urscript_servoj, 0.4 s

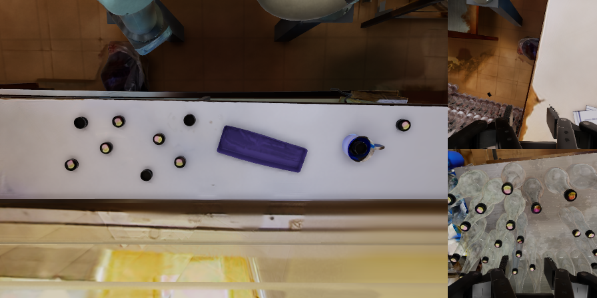R joints 35 -123 100 -88 -71 -46, 357 -452 162, 45 -8 -89, 10 99 -4, 49. L joints 216 -100 81 -78 -103 27, -310 624 155, 11 21 -97, -98 -14 -14, 48. Camera -253 1 848, -21 1 -98, 0 -100 -1
servoj([0.6038, -2.1537, 1.7482, -1.5320, -1.2437, -0.7973]) # right
rq_move(113) # right
servoj([3.7676, -1.7456, 1.4063, -1.3550, -1.7964, 0.4714]) # left
rq_move(116) # left

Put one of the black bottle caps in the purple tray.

rq_move(114) # right
servoj([3.8567, -1.7347, 1.3925, -1.3407, -1.7793, 0.4369]) # left
rq_move(114) # left
